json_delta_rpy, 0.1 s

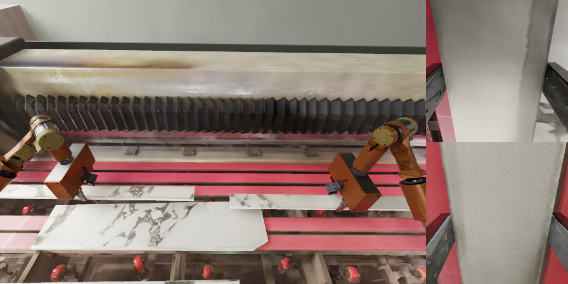R 618 -423 59, 0 0 -100, 100 -2 0, 50. L 659 416 57, -1 1 -100, -100 0 1, 50. Base. Camera 254 -2 651, 74 -2 -67, -1 -100 1

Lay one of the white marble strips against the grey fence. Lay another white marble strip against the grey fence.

{"right": {"position": {"x": 6.0, "y": 0.9, "z": -0.5}, "rotation": {"roll": 0.1, "pitch": -0.8, "yaw": 0.0}, "grip": 0.11}, "left": {"position": {"x": 4.6, "y": -0.5, "z": -0.8}, "grip": 0.08}}
